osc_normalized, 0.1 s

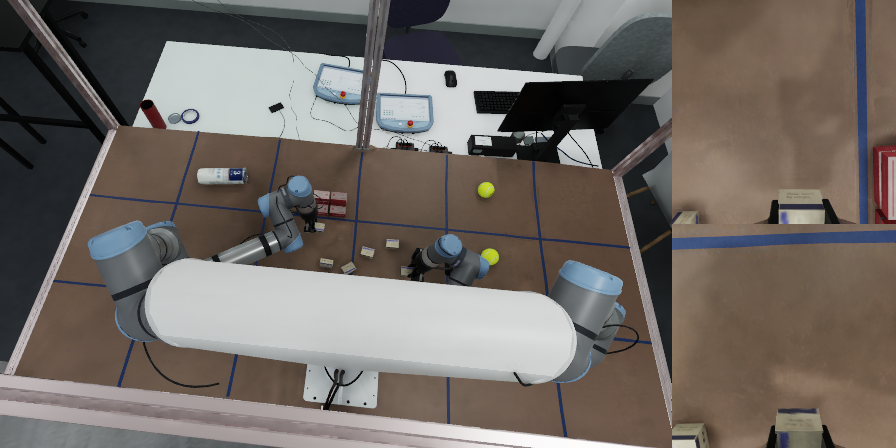R 368 -237 75, 0 24 -97, -100 2 1, 36. L 527 164 73, -3 -14 -99, 100 -9 -1, 36. Camera -162 29 1573, 43 3 -90, 9 -100 1

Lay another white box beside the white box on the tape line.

[0.024, 0.005, -0.001, 0.000, 0.000, 0.000, 1.00, 0.006, -0.015, 0.001, 0.000, 0.000, 0.000, 1.00]
